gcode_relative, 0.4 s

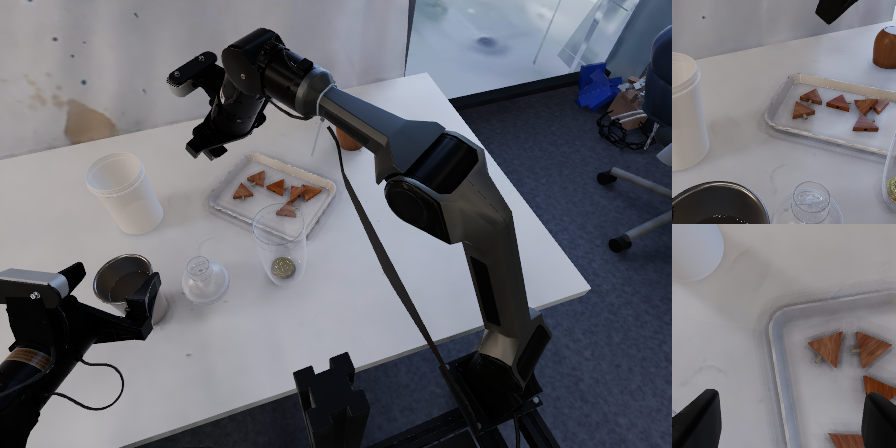R 442 3 227, 41 28 -87, 56 -83 1, 60. L 227 181 229, 84 -42 -34, -45 -89 1, 99. Camera -119 -6 718, 56 -19 -81, -31 -95 0

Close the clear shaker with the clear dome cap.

T1 G91 G1 X-0.3 Y-0.2 Z-0.8 A0.0 B0.1 C0.0 S59.8
T2 G91 G1 X-3.5 Y26.1 Z2.9 A0.8 B-1.0 C4.7 S99.8
